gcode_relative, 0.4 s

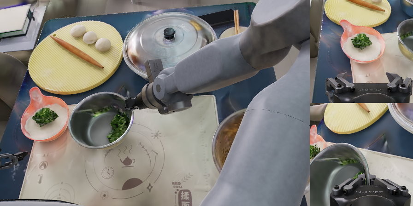R 494 13 87, 30 58 -76, 40 -80 -45, 8. L 328 326 138, 64 -13 -76, -14 -99 5, 91. Camera -7 -197 856, 55 13 -82, 4 -99 -13

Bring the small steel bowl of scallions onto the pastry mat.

T1 G91 G1 X0.4 Y-0.1 Z-13.2 A0.0 B0.0 C0.0 S0.0
T2 G91 G1 X15.8 Y-2.7 Z-1.2 A2.1 B6.5 C3.0 S83.0
